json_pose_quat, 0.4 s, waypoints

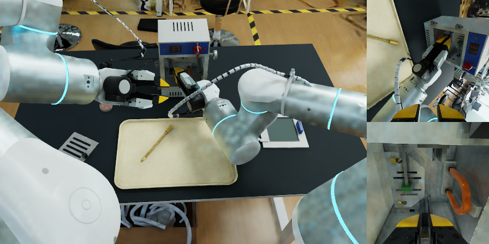R 884 16 118, 93 38 0, 0 0 -100, 9. L 644 51 268, 46 -66 -60, 73 -11 68, 22. Camera 76 26 857, 62 -3 -79, -4 -100 1
{"right": {"position": [0.884, 0.016, 0.118], "rotation": [0.587, -0.586, 0.397, -0.393], "gripper": 0.009}, "left": {"position": [0.644, 0.051, 0.268], "rotation": [0.448, 0.745, 0.494, 0.012], "gripper": 0.022}}

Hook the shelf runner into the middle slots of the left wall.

{"right": {"position": [0.884, 0.019, 0.119], "rotation": [0.585, -0.589, 0.395, -0.393], "gripper": 0.000}}
